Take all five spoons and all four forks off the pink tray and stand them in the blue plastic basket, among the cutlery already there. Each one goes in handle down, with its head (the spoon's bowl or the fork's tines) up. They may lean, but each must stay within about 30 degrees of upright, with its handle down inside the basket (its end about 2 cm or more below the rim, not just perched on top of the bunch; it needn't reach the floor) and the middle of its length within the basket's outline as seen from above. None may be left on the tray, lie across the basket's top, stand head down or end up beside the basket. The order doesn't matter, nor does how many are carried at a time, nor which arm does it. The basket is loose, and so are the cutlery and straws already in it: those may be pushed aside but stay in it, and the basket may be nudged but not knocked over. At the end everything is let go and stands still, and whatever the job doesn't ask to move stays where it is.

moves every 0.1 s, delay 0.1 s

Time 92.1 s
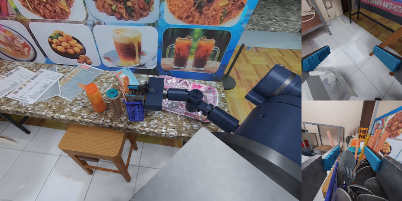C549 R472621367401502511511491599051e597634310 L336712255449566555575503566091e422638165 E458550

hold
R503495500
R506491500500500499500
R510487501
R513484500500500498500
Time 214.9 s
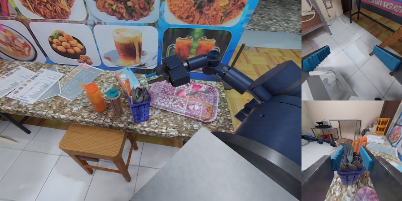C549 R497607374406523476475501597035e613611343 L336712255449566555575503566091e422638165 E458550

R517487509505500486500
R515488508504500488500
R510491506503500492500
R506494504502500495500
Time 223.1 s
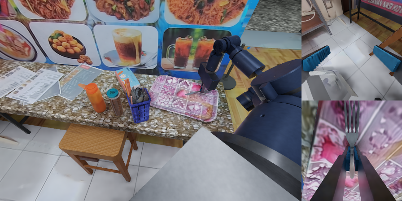C549 R581668411499600501515501401007e615601352 L336712255449566555575503566091e422638165 E458550

hold
R499500499
R498500499500501500500
R498500498500502500500
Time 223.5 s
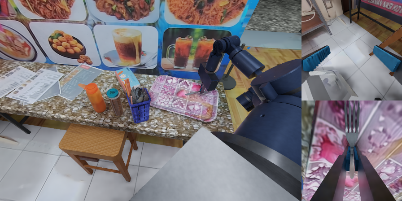C549 R581668410499600501513501401007e615601352 L336712255449566555575503566091e422638165 E458550

R498500498
hold
R499500499500502500500
R499500499
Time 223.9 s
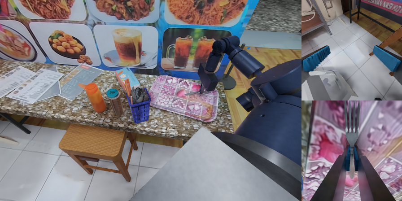C549 R580668410499600501512501401007e615601352 L336712255449566555575503566091e422638165 E458550

R498501498500502500500
R498501498
hold
hold
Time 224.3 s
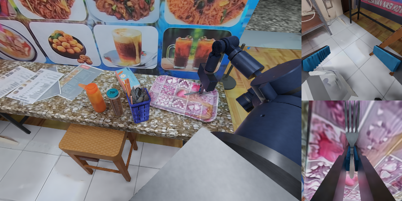C549 R579668409499600501510501400007e615602351 L336712255449566555575503566091e422638165 E458550

hold
hold
R500498500500500500509
R500496500500500500509
R509491500
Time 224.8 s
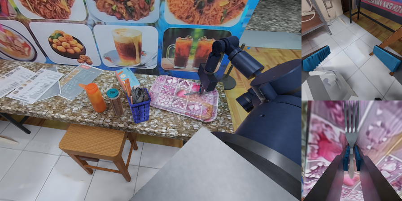C549 R579668409499600501510501400014e615602351 L336712255449566555575503566091e422638165 E458550

R519488501
R522487502
R522487502
R520487502
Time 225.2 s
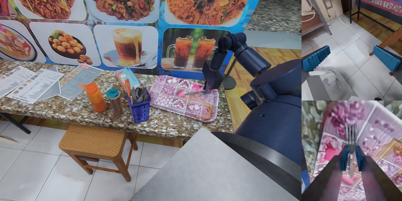C549 R586663410500600501510501400016e619599351 L336712255449566555575503566091e422638165 E458550

R519488502
R515491502
R512493501
R506496500
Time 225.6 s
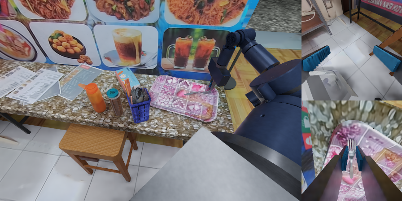C549 R593659410500600501510501400016e623596350 L336712255449566555575503566091e422638165 E458550

R502499500
hold
hold
R500500500500500500518
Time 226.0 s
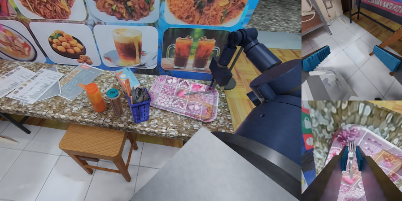C549 R595658410500600501510501400016e624595350 L336712255449566555575503566091e422638165 E458550

R500502501500500500518
R500502501500500500505
R500502501
R500502501
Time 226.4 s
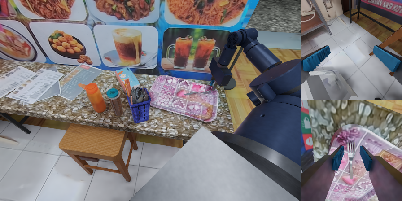C549 R595659410500600501509501400034e623595350 L336712255449566555575503566091e422638165 E458550

R500503500
R500503500
R500502500
R500502500
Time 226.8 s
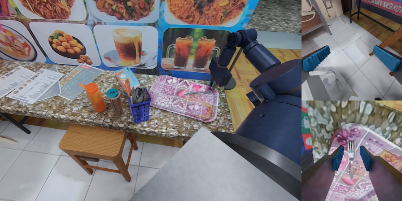C549 R594659411499600501510501400034e623596350 L336712255449566555575503566091e422638165 E458550

R500503500
R500503500
R500502500
R500502500
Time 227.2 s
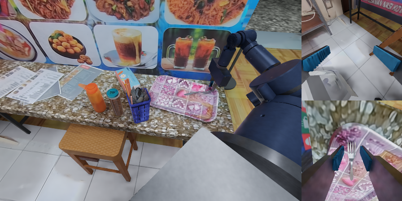C549 R594660411499600501510501400034e623596349 L336712255449566555575503566091e422638165 E458550

R500503500
R500503499
R500503500
R500503500
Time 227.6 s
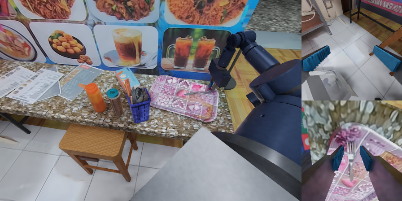C549 R594661411500600501510501400034e623596349 L336712255449566555575503566091e422638165 E458550

R500502500
R500502500
hold
R500502500
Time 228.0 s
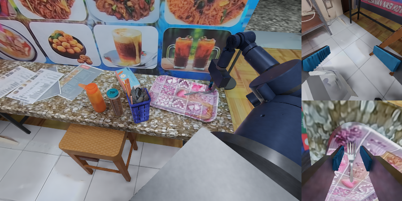C549 R594662411499600501510501400034e623596349 L336712255449566555575503566091e422638165 E458550

R500502500
R500502500
R500503500
R500503500
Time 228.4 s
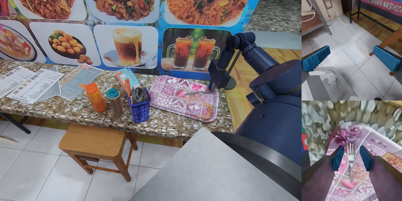C549 R594663411499600501510501400034e623597349 L336712255449566555575503566091e422638165 E458550

R500503500
R500502500
R500502500
R500503500
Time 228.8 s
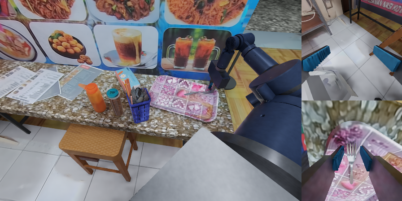C549 R594664411499600501510501400034e623597349 L336712255449566555575503566091e422638165 E458550

R500503500
R500502500
R500502500
R500503500
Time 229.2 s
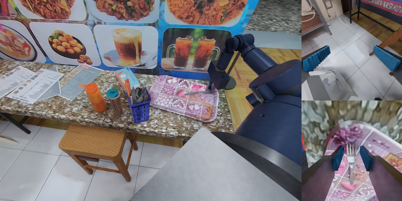C549 R594665411499600501510501400034e623597349 L336712255449566555575503566091e422638165 E458550

R501503500
R501503500
R500502500
R500502500
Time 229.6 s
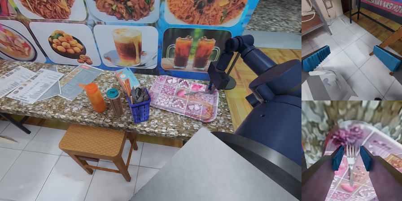C549 R594666411499600501510501400034e623598349 L336712255449566555575503566091e422638165 E458550

R500502500
R500502500
R500502500
R500502499
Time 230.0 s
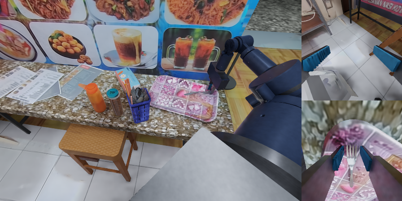C549 R594667411499600501510501400034e623598348 L336712255449566555575503566091e422638165 E458550

R500502500
R500503500
R500503500
hold
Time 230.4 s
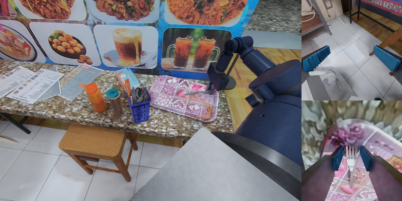C549 R594668411499600501510501400034e622598348 L336712255449566555575503566091e422638165 E458550

R500502500
R500502500
R500502500
R500502500
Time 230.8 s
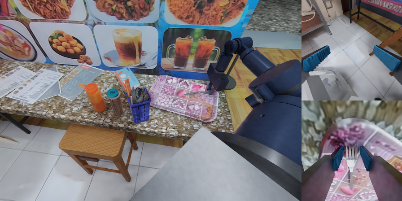C549 R594669411499600501510501400034e622599348 L336712255449566555575503566091e422638165 E458550

R500502500
R500503500
R500503500
R500500500
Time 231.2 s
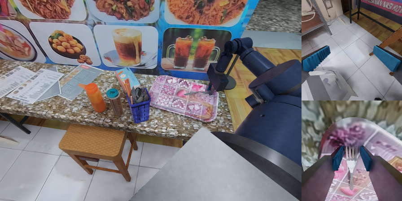C549 R594669411499600501509501400034e622599348 L336712255449566555575503566091e422638165 E458550

R500500500
hold
hold
hold
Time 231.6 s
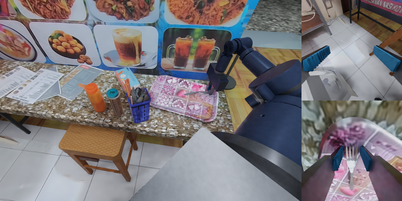C549 R594669411499600501509501400034e622599348 L336712255449566555575503566091e422638165 E458550

R500500500500500500466
R500500500500500500466
R500500500500500500477
R500500500500500500477
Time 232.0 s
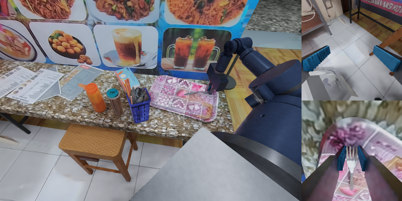C549 R594669411499600501509501400023e622599348 L336712255449566555575503566091e422638165 E458550

R500500500500500500477
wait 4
R500497500500499500490
R500493500501498500490
R499486500501495500490
R499481499500493499490
R499486499500488498490
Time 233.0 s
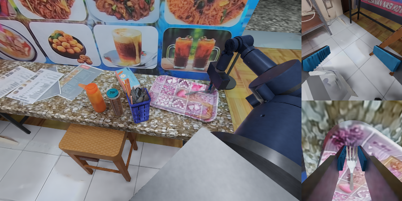C549 R594665411500600501515501401023e623598348 L336712255449566555575503566091e422638165 E458550

R498492499501483498490
R497495499501482498490
R496495499501481497490
R495495498501481497490
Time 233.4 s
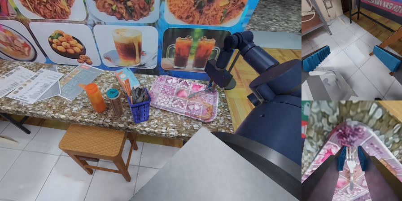C549 R593662410503600503539501408023e623596349 L336712255449566555575503566091e422638165 E458550

R494494497502482497490
R494493497502482497490
R494493497502482497490
R492492496503482496490
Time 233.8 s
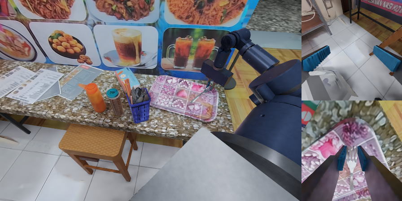C549 R590659409506600507563502422023e624594349 L336712255449566555575503566091e422638165 E458550

R491491496504481496490
R490490496504481497490
R490490495504482497490
R489490494504482497490
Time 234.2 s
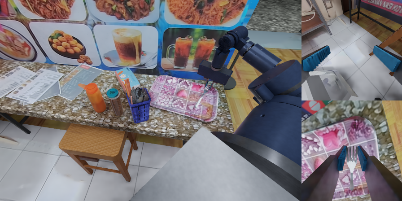C549 R586655408509599515582501443023e626592348 L336712255449566555575503566091e422638165 E458550

R488489495505482497490
R487488495505482498490
R487488494505482498490
R486487493506482498490
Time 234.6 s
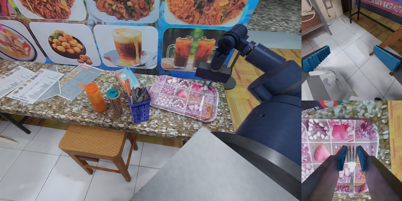C549 R581650405507597524595501468023e629590347 L336712255449566555575503566091e422638165 E458550

R485487493506482499490
R484486493506482499490
R483485493506482499490
R482485492507482500490
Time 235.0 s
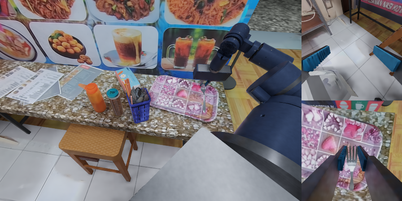C549 R574644402501594534600501495023e633586345 L336712255449566555575503566091e422638165 E458550

R482485491507483501490
R481484491507483501490
R480483491507482501490
R479482490507482502490
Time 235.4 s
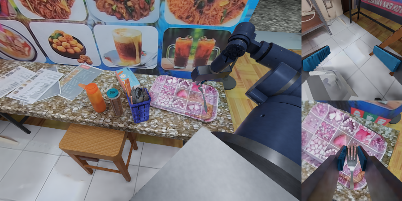C549 R566637398490590543598501522023e637583342 L336712255449566555575503566091e422638165 E458550

R479482490507483502490
R478482490507483503490
R476481489507482504490
R475481488506483504490
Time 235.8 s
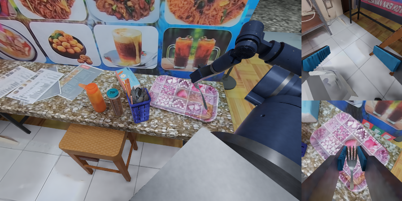C549 R556628394474584548588500547023e640580339 L336712255449567555575503566091e422638165 E458550

R474480487506483504490
R473478487506483505490
R472478487506483506490
R471477486506483507490
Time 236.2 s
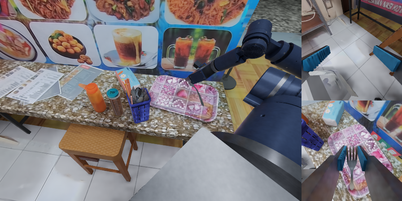C549 R545620389457577547573499568023e642581336 L336712255449567555575503566091e422638165 E458550

R470477485505484507490
R469476485505484508490
R468475485505483508490
R467474484504484509490
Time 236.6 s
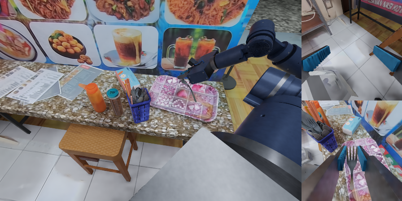C549 R532610382438568539553499585023e641584335 L336712255449567555575503566091e422638165 E458550

R466473484504484509490
R464472483504484510490
R463470483503484510490
R461469482503484511490
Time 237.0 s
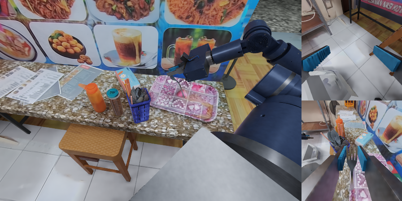C549 R518598375422557526531499595023e637587339 L336712255449567555575503566091e422638165 E458550

R460467481503485511490
R458467479501485512490
R457466479501485512490
R456465479501487512490
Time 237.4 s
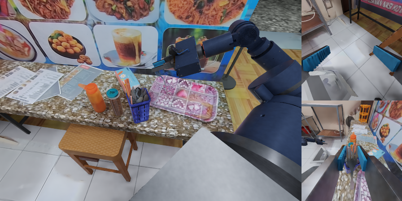C549 R501585366410542508508499600023e626592349 L336712255449567555575503566091e422638165 E458550

R456464479500488512490
R462469481500489511490
R467473483500491509490
R477482488499494506490
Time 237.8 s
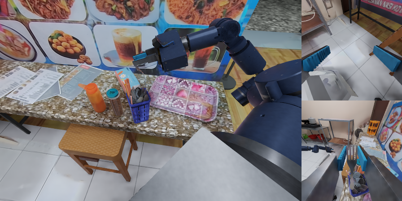C549 R484572358404527492491499600023e609598358 L336712255449567555575503566091e422638165 E458550

R485488492500496504490
R493494496
R498498499
hold
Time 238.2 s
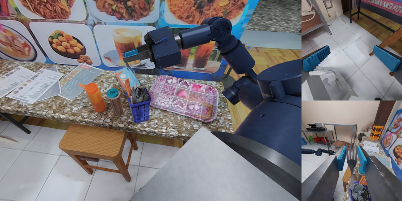C549 R478568355403523487486498599023e602600360 L336712255449567555575503566091e422638165 E458550

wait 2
R502500502499500501490
R503501504499500502490
R505503505499500503490
R506502506499501503490
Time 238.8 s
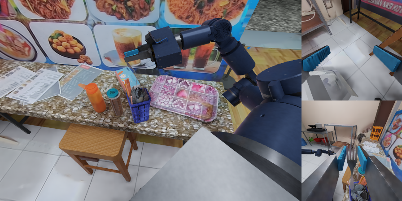C549 R479568356403521487486498599023e602601359 L336712255449567555575503566091e422638165 E458550

R506503506499501503490
R505503506499500503490
R505503506498500503490
R506502506499500503490
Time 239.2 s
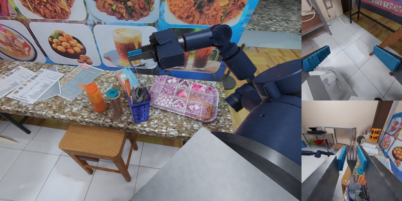C549 R482569359402516487487499599023e605605355 L336712255449567555575503566091e422638165 E458550

R506502506499500503490
R506503506499500503490
R506503507499500503490
R506502506499500503490
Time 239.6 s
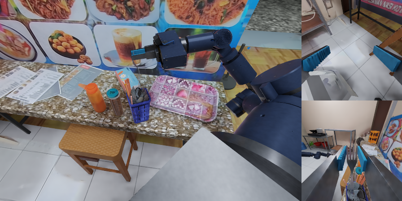C549 R484570362401511488487499599023e606609351 L336712255449567555575503566091e422638165 E458550

R506502506498500503490
R506503506498500503490
R505503506499500503490
R505503506499500503490
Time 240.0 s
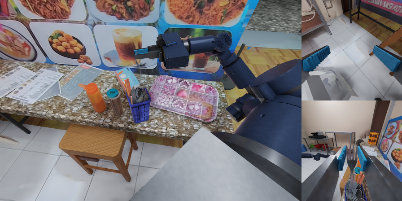C549 R487571364401507488487500599023e606613347 L336712255449567555575503566091e422638165 E458550

R503506503
R501508500
R500509500
R499509500
